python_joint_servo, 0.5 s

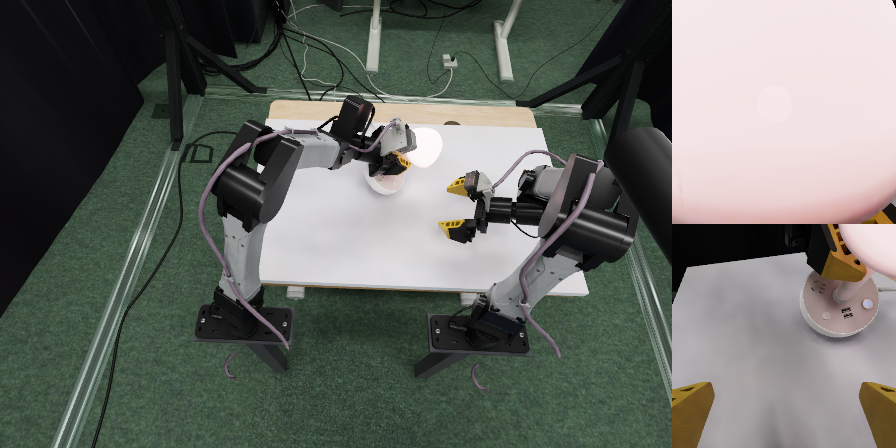R joints -22 100 46 -52 -67 -105, 266 -191 86, 26 89 -37, 96 -28 -1, 94. L joints -30 114 70 7 43 40, 379 -96 114, 17 -88 -44, -98 -9 -20, 22. Camera -190 47 824, 48 2 -88, 4 -100 0
right.servo_j([-0.383, 1.740, 0.810, -0.902, -1.174, -1.837])
right.gripper.move(0.094)
left.servo_j([-0.520, 1.991, 1.219, 0.121, 0.757, 0.695])
left.gripper.move(0.022)

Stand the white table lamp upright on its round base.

left.servo_j([-0.547, 2.134, 0.995, 1.033, 0.921, 0.077])
left.gripper.move(0.000)
